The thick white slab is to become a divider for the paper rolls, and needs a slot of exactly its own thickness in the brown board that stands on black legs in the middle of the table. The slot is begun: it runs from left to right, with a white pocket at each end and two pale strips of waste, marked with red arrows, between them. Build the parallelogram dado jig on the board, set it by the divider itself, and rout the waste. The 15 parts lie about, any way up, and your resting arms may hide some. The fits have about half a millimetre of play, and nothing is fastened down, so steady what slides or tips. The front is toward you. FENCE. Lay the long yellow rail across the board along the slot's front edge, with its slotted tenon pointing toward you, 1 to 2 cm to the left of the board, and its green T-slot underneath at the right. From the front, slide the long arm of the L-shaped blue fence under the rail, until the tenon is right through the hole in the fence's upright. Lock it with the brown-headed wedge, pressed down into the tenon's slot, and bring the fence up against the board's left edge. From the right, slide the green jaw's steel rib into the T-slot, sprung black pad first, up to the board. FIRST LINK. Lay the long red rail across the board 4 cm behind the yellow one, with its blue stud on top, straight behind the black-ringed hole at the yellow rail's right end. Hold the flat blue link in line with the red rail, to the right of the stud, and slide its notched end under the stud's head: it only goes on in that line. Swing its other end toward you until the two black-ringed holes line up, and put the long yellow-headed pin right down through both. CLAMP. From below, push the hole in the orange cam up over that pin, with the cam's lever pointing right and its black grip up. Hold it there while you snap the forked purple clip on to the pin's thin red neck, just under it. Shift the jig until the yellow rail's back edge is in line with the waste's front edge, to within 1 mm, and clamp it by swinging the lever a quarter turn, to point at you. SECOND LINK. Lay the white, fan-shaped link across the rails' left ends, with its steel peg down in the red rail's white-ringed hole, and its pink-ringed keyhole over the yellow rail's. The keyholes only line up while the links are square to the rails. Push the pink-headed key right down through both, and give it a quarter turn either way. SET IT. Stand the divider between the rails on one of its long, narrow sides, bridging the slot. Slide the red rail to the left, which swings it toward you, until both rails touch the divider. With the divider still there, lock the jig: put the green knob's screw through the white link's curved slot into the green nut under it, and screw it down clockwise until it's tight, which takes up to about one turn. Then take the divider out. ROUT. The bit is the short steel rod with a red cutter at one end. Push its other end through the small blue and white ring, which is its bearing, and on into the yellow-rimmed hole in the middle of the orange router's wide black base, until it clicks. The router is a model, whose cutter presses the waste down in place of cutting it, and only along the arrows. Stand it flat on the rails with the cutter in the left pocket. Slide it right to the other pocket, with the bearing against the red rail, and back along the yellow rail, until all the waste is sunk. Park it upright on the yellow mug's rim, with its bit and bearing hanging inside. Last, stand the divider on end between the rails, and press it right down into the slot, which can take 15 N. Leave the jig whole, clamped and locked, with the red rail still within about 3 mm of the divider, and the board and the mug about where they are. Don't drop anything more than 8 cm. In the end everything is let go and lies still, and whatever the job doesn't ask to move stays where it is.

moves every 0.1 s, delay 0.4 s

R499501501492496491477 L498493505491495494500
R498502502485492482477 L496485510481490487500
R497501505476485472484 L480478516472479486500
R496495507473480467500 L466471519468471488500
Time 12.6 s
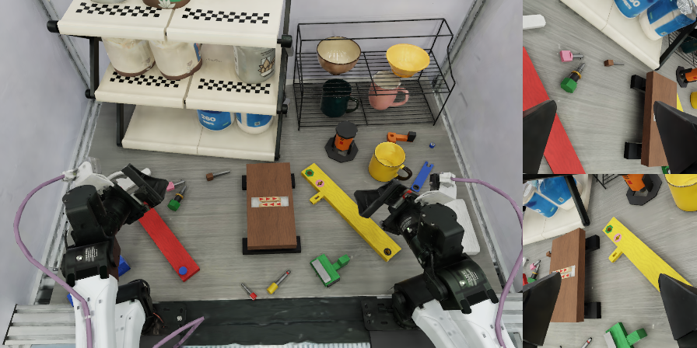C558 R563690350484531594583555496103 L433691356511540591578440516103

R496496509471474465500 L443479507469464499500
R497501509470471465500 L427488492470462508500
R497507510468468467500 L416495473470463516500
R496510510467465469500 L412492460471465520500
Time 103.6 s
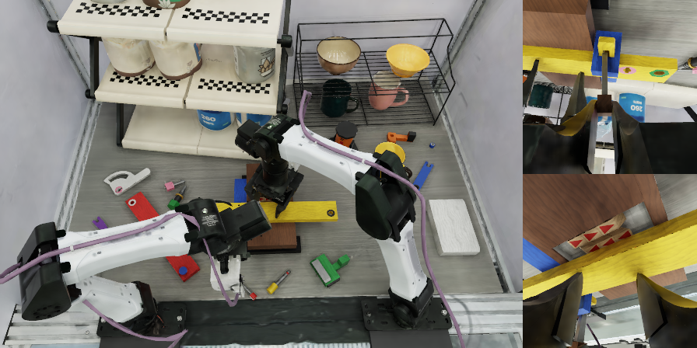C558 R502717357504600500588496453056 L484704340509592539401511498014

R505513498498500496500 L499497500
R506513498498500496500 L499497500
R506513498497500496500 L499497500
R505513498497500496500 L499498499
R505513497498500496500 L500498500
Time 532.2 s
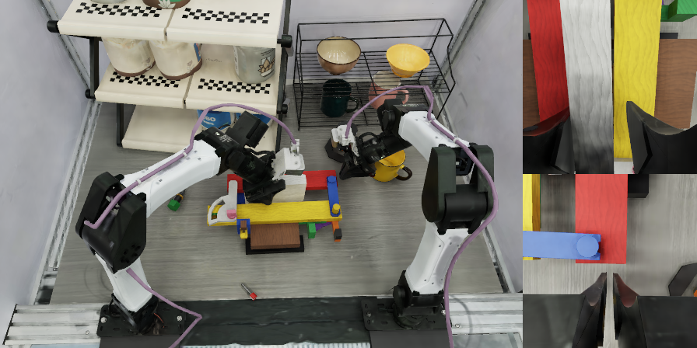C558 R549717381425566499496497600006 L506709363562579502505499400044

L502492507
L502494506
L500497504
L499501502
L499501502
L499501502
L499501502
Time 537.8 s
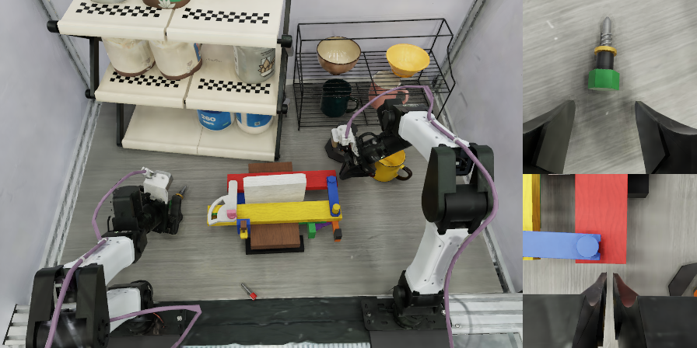C558 R549717381425566499496497600006 L437734364526560575595497469063

L507502511502503500500
L506502511501503500500
L505499510
L503499507
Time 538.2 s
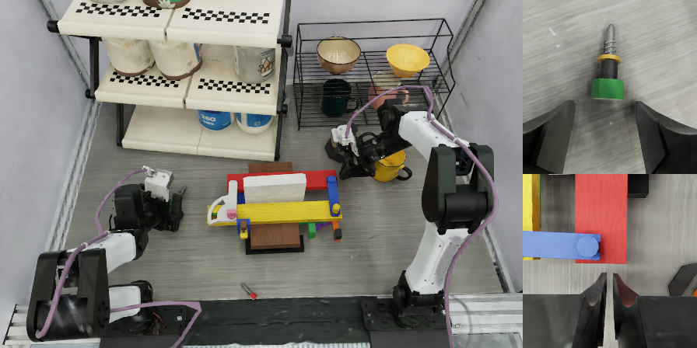C558 R549717381425566499496497600006 L437735367527559576595497469063

L503499505
L502500504
L502500504
L502499504
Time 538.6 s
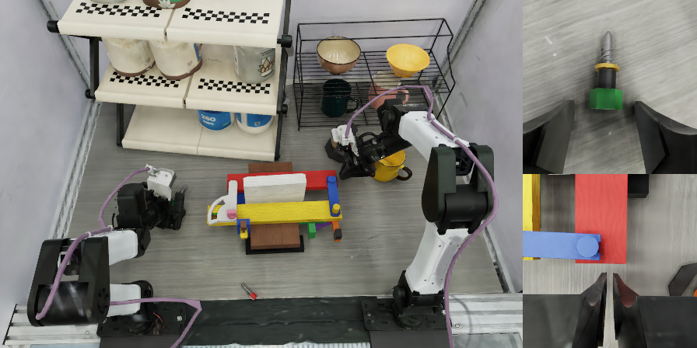C558 R549717381425566499496497600006 L438736369528558577595498467063

L502500503
L502499501
hold
hold
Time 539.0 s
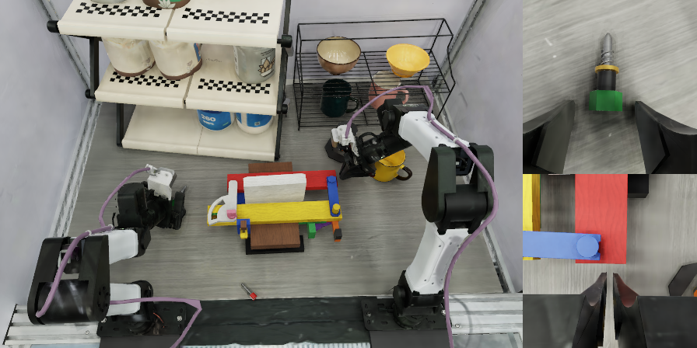C558 R549717381425566499496497600006 L438736369528558577594498467063

hold
L500500500500500500460
L501500500500500500460
L501500499500500500460
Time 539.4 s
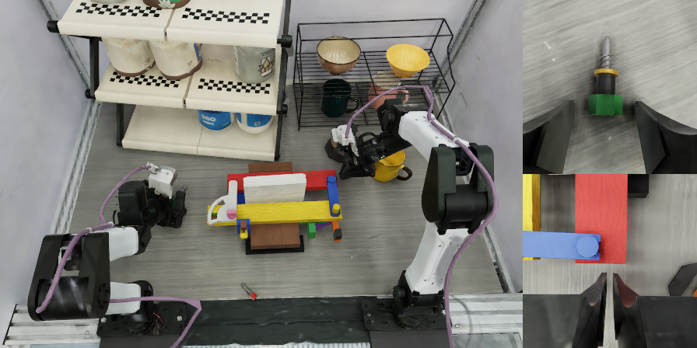C558 R549717381425566499496497600006 L438736370528558576594498467063

L500500500501500500469
L500500500501500500469
L500500500501500500469
hold
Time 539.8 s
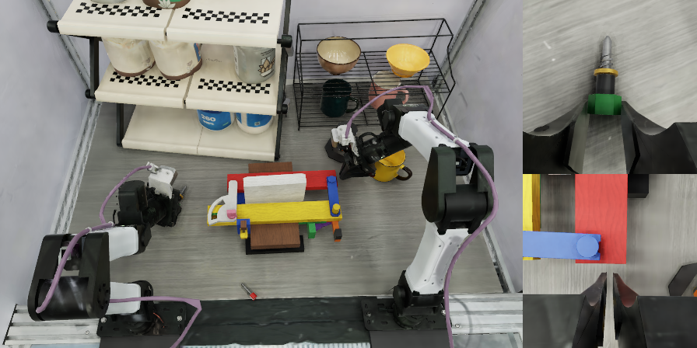C558 R549717381425566499496497600006 L438736370528558576594498467032

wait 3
R496499500 L499487501
R492498499 L500475502
R490498499 L503467497490495492490
R491498500501500501500 L507462495480490484490
R490500500 L512473487467484476490
R488501500 L516489475457480470490
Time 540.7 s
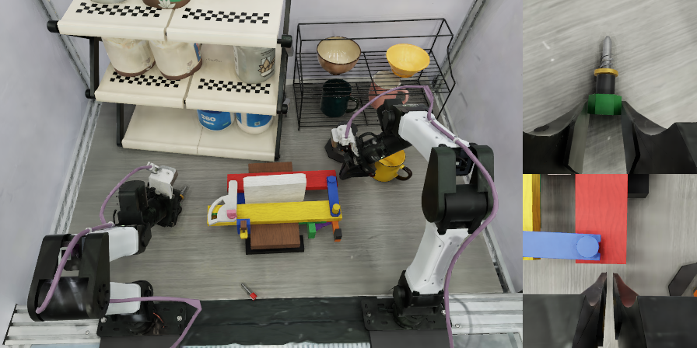C558 R549717380425566499496498600006 L439736369529559576594498466032

R484501499 L519498463450477467490
R482502497500500502500 L519499459446474467490
R483504495 L518488459447471469490
R484506494 L518479461448468471490
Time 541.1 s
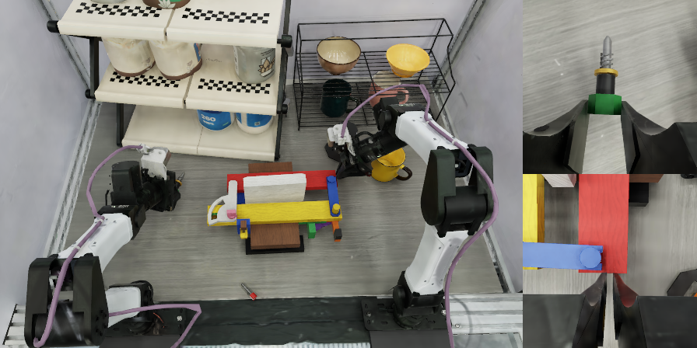C558 R546716380425566499496497600006 L440722373530562573595484474032

R483507492 L518472461448467473490
R483507492 L518468461446466474490
R484508491 L517463461445464477490
R486508490497501501500 L516459461444463479490
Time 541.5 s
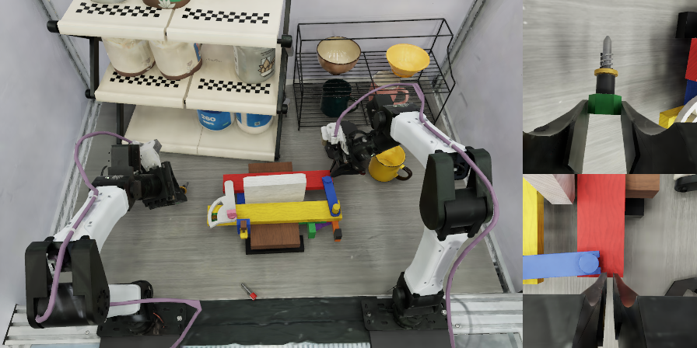C558 R542714380425566500496495600006 L445720366536579550588454509032

R487510487496501501500 L516454461444463481490
R487512485495501500500 L515451462443462483490
R490513486494501500500 L519452464444464485490
R492513487493501500500 L524454466445465487490
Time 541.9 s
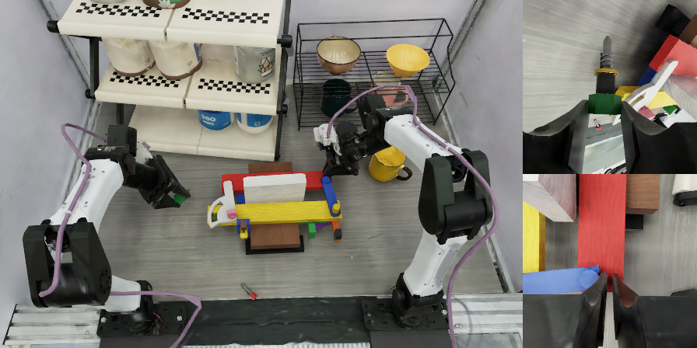C558 R537713380424565501495493600005 L449710361543586527568450554032

R495512487493500500500 L532471470457474490490
R497512486493500500500 L539485475468483493490
R498512486493500500500 L532493479478490495490
R498512486493500500500 L519495484484492496490
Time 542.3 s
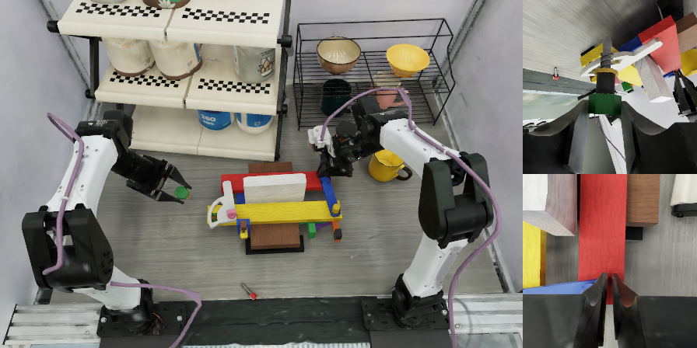C558 R533713379423564502495491599005 L453698356550587505539472588032

R498512486493500500500 L506496488488493497490
R498512486493500500500 L502497489490494497490
R498510487493500500500 L502496488491496497490
R498510487493499500500 L502496488491497497490
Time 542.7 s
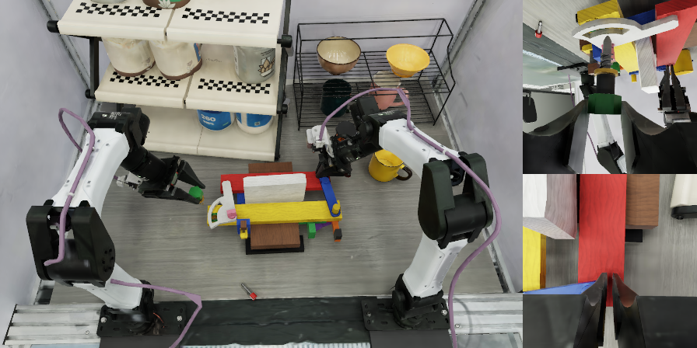C558 R533713379423564502496491600005 L462694353554584493526491596032

R499510487493499500500 L501496489493497497490
R499509488493499500500 L500497490494498498490
R499509488493499500500 L499498492495499499490
R500509488493499499500 L499497495
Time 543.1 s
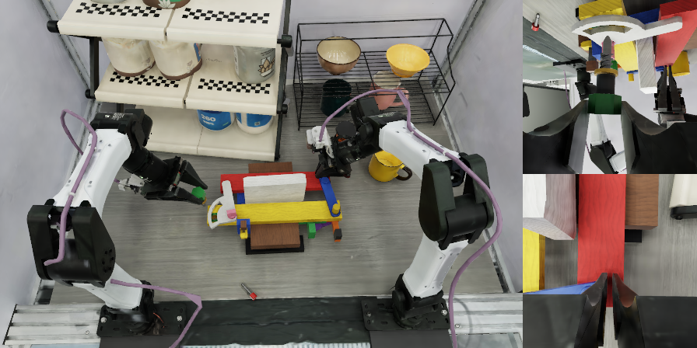C558 R533714379423563503496490599005 L463694352555583492522495597032

R500509488493499499500 L500498498
R500509488493499499500
R500509488493499499500 L500499502
R500509488493499499500 L500499502
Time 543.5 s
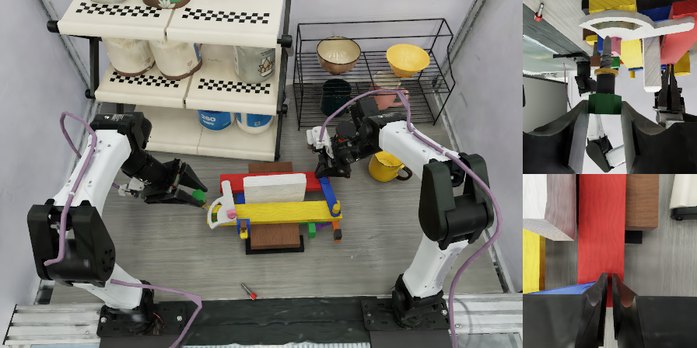C558 R532714379422563503496490599005 L464693350557581488520500598032

R500509488493499499500 L500499502
R500509488493499499500 L500499502
R500509488493499499500 L500499502
R500509488493499499500 L500499502
R500509488493499499500 L500499502
R500509488493499499500 L500499502
R500509488493499499500 L500499502
R500504494497500500500 L500499502
R501499499500500500500
R501496500
R501493500
R507491500499500498500
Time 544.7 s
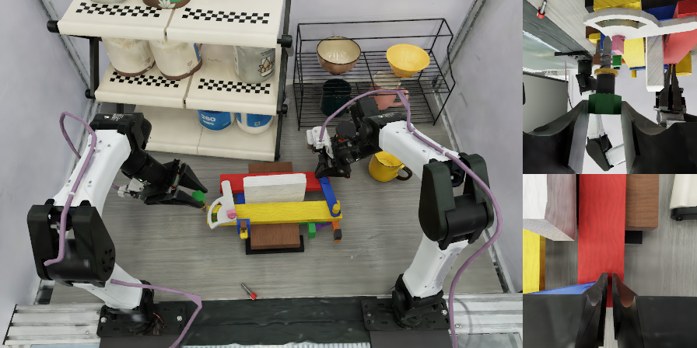C558 R532714379422563503496490599005 L464693349557581487520501598032

R513490501498501497500
R524491501496501493500
R534494503495501491500
R541501504495502489500
R544508506496503488500
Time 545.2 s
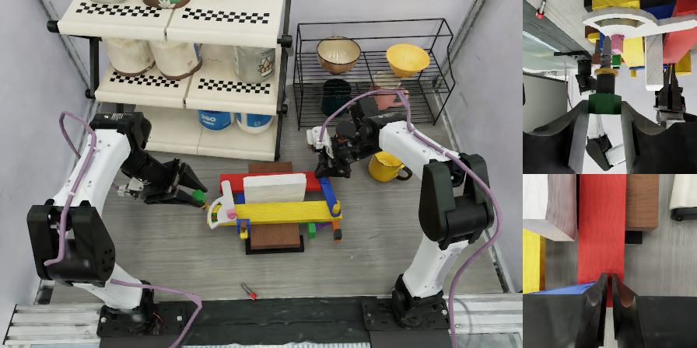C558 R532713379422563503496490599005 L464693350557581488520501598032

R539510506497503488500
R533516505498502489500
R529520505499502489500
R528523505499502489500
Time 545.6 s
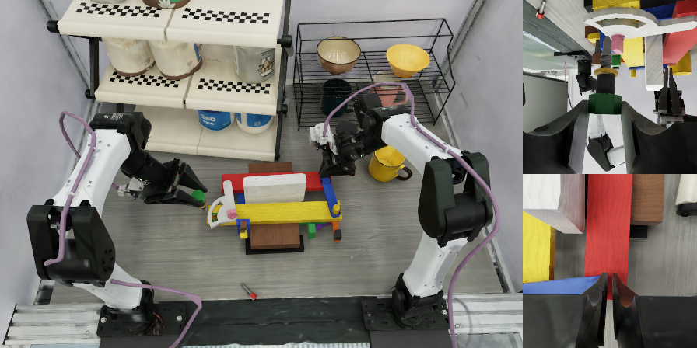C558 R536711378424565499494495600004 L464693350557581488520501598032

R528526505499503489500
R528528505498503489500
R525527504498503489500
R522527503498503489500
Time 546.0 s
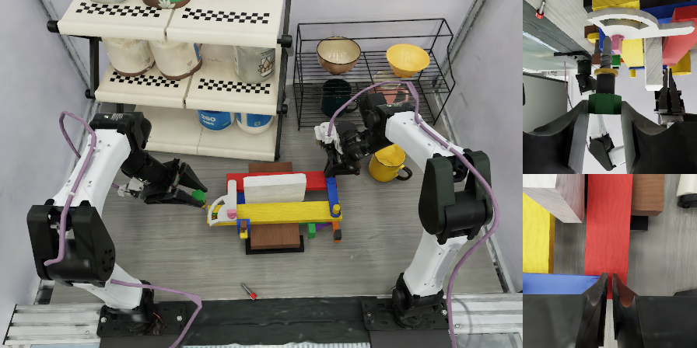C558 R538711378424565498494496600004 L464693350557581488520501598032

R519528503498503489500
R519528503498503489500
R519521503498503491500
R519520503498503490500
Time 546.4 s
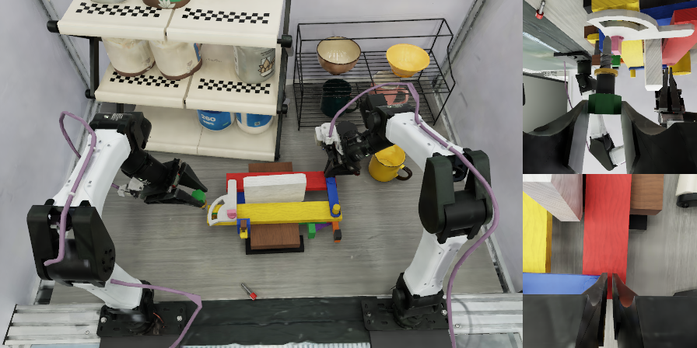C558 R538712379423564499494495600004 L464693350557581488520501598032

R519520503498503490500
R519520503498503490500
R519520503498503490500
R519520503498503490500
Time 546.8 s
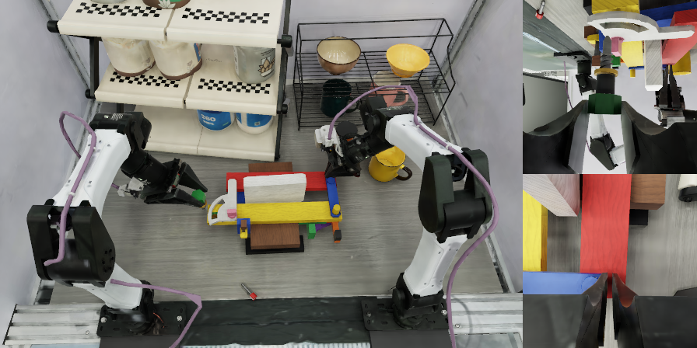C558 R539714379425566499495495600004 L464693350557581488520501598032

R519520503498503490500
R519520503498503490500
R519520503498503490500
R519520503498503490500
R519520503498503490500
R519520503498502490500
R500500500500500500500
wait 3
R503496502
R504492504500501500500
R504485504
R504479504
R504475504
R505473504
R512478505501502497500
R518482506502502495500
R528487507502503492500
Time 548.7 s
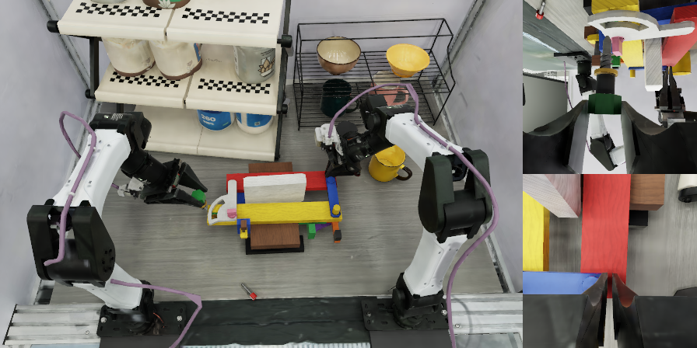C558 R539713379425566499495496600004 L464693350557581488520501598032

R535488517506503490500
R538494523510503491500
R538499526512502493500
R532503525512501494500
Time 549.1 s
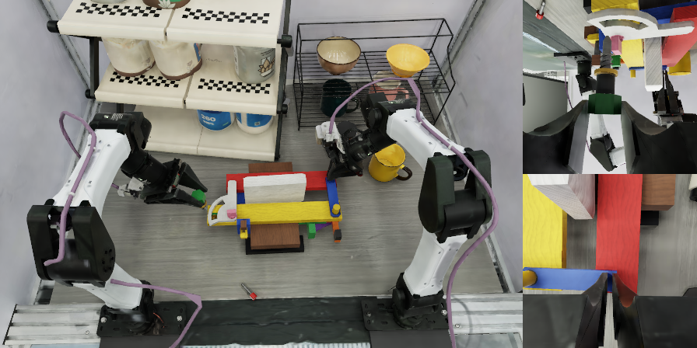C558 R540710375426567493495504600005 L464693350557581488520501598032

R525507524512500495500
R519510522511499496500
R517512521511499496500
R517511524512500496500
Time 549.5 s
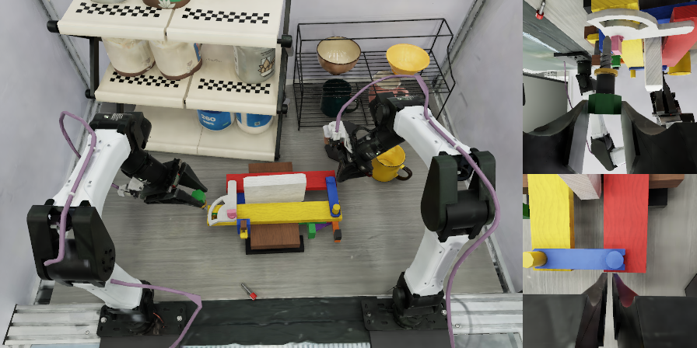C558 R546710374429570493498507600005 L464693350557581488520501598032

R517507526512500497500
R516506528513500497500
R515507528513500497500
R515508527513501497500
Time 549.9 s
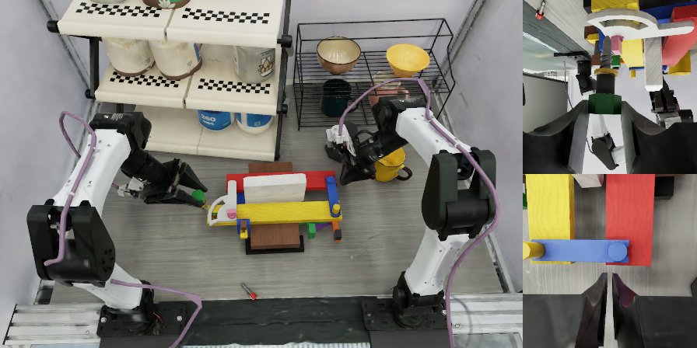C558 R548713373429570491497509600005 L464693350557581488520501598032

R514506526513501497500
R514503527513501497500
R514500528513501497500
R514499527512501497500
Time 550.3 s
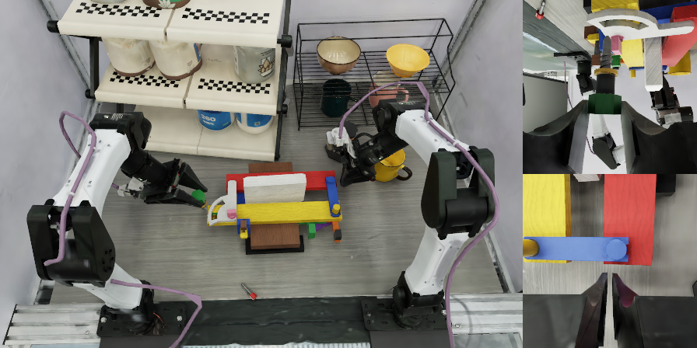C558 R548715374429570492497508600005 L464693350557581488520501598032

R514499527512501497500
R514499526512501497500
R513498524511500497500
R509497520509500497500
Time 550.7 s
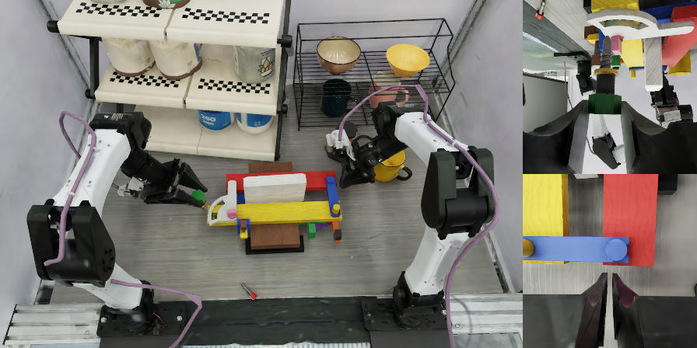C558 R548717374429570492497508600005 L464693350557581488520501598032

R504496514506499498500
R501496509504499499500
R500497503
hold
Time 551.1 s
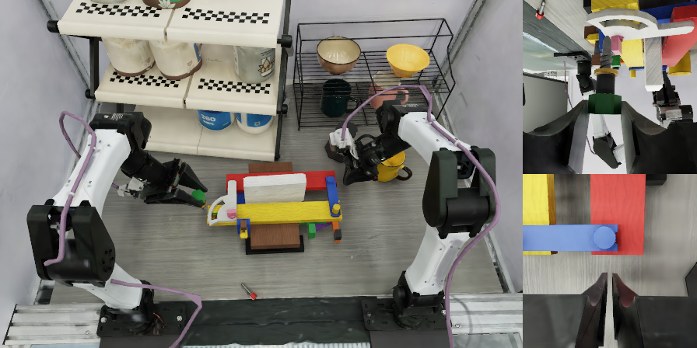C558 R551717377431572497498503600005 L464693350557581488520501598032

R499500498
R499500498
R499500498
R499500498
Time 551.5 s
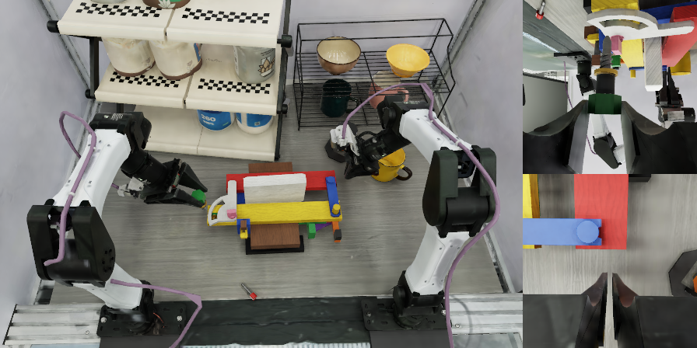C558 R552716380432573500497497600005 L464693350557581488520501598032

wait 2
R496505500499501501500
R492510500499500502500
R489511499
R488510498
R485508495
R482507493
R484506492498501502500
R487505492498501502500
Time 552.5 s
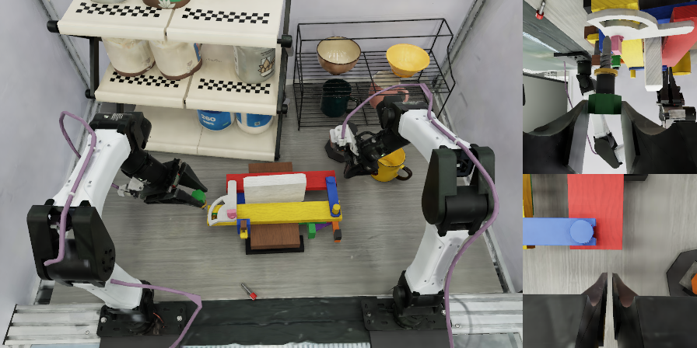C558 R552718382432573501497496600005 L464693350557581488520501598032

R487503493
R484500494
R481499493
R480498492499500503500
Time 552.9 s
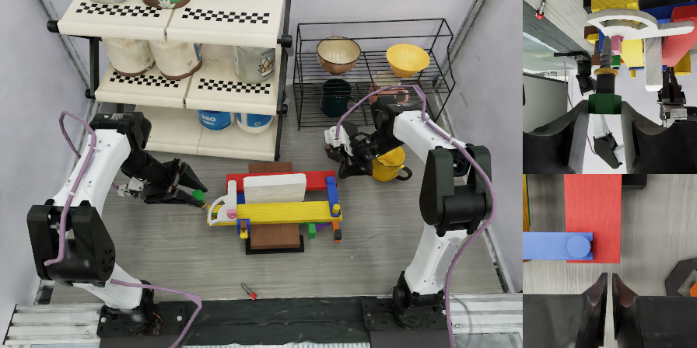C558 R549719382432573501497496600005 L464693350557581488520501598032

R482498491
R483498491
R482497490
R481496489
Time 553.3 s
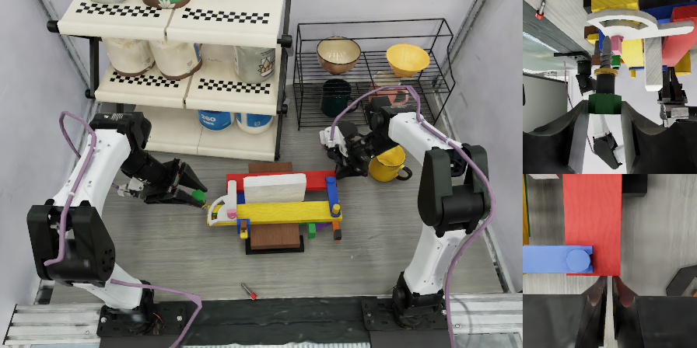C558 R545719382431573501497497600005 L464693350557581488520501598032

R481495489
R482494489
R482494489
R483494489
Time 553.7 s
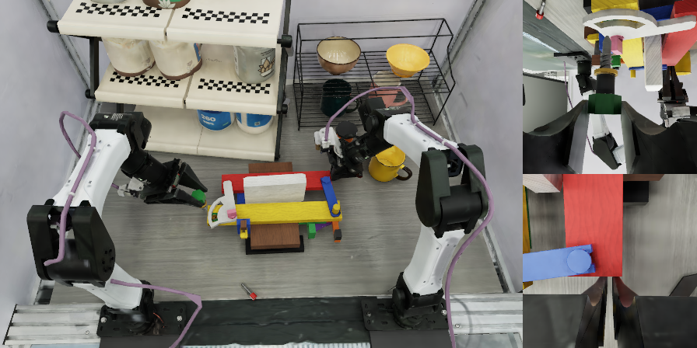C558 R542720381431573500498498600005 L464693350557581488520501598032

R487495490
R487496490
R488497490
R488497490
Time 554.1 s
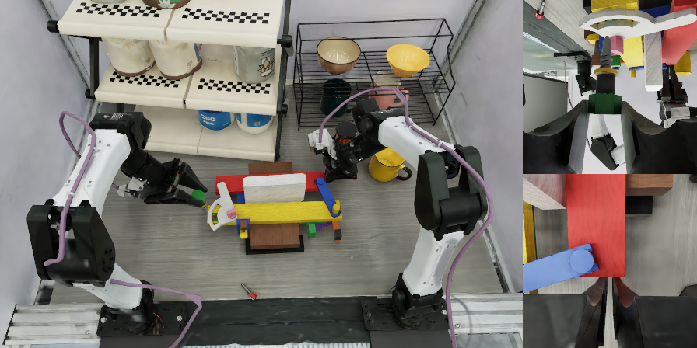C558 R539720380431572500498498600005 L464693350557581488520501598032

R487497490
R488496491501498503500
R489495492501498503500
R489494493501498503500
